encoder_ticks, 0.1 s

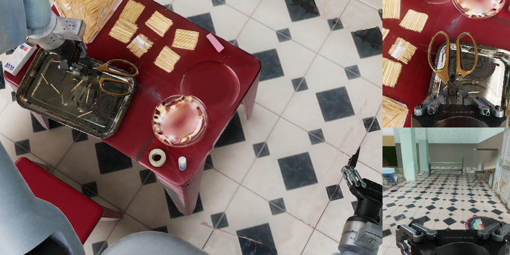R joints -73 82 33 116 6 -25 -6, 547 -221 158, 96 11 -24, 12 -99 2, 103. L joints 105 37 -18 -83 -61 -10 40, 393 501 65, 7 -22 -97, -94 -33 0, 23. Camera 122 26 1210, 23 14 -96, 52 -85 0
1214,2980,2420,3369,2120,1767,1979,103,3243,2465,1843,1102,1353,1934,2500,23

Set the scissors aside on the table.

1214,2980,2420,3369,2120,1767,1979,103,3252,2483,1819,1085,1328,1969,2491,0
